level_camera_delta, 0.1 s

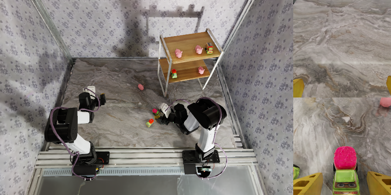R 76 941 435, -76 46 47, 53 1 85, 51. L -335 889 542, -6 48 87, 100 1 6, 93. Camera 959, 0 86 51, 100 0 0

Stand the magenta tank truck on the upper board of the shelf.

R500500500500500500498 L500500500
